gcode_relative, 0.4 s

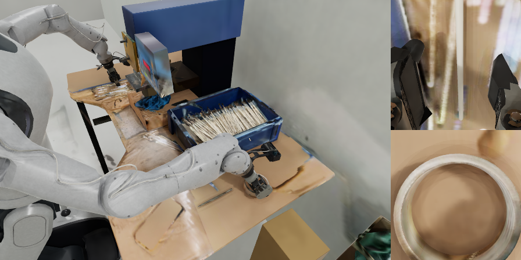R 665 -338 35, 57 -8 -81, -14 -99 0, 119. L 398 645 12, 19 1 -98, 2 -100 0, 41. Camera 212 -709 751, 35 67 -66, 88 -47 0

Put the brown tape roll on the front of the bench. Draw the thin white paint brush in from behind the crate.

T1 G91 G1 X-0.1 Y0.3 Z-8.5 A0.2 B0.1 C0.0 S78.7
T2 G91 G1 X0.1 Y-0.1 Z-0.2 A-0.3 B-0.3 C0.3 S0.0
